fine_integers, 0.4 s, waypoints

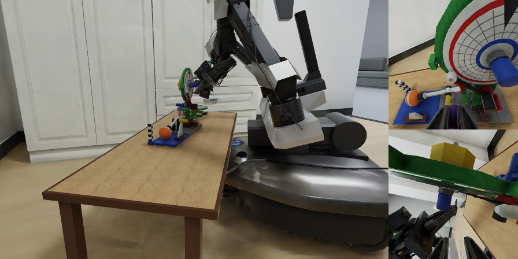R 281 -104 490, -1 100 -9, 24 -8 -97, 20. L 291 0 492, 71 2 -70, -10 -99 -13, 11. Camera 76 1048 600, 21 -95 -25, -98 -21 0
28105,-10386,49027,-16481,-2084,-1704,1987,29116,-10,49200,-28206,2130,-11769,1142

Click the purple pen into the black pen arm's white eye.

28095,-10384,49043,-16484,-2080,-1702,1973,29654,-80,49697,-28204,2123,-11810,0
